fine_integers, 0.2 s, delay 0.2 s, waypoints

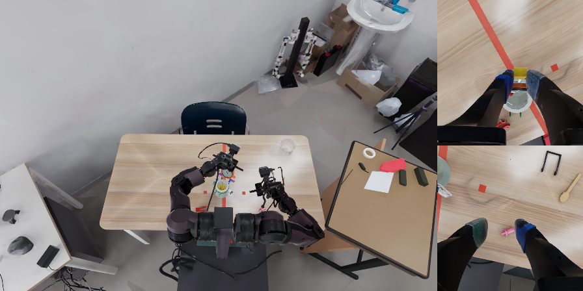R 259 -188 184, 41 10 -91, 25 -97 0, 30. L 375 -28 194, 34 -19 -92, -49 -87 -1, 14. Camera -195 22 1337, 51 1 -86, 2 -100 0
25877,-18754,18366,-29945,-3808,-6594,2991,37523,-2819,19421,28914,-7570,5906,1401

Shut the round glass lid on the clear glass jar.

25852,-18799,18351,-29957,-3808,-6559,2973,34253,-1170,20231,27512,-7282,8879,1232
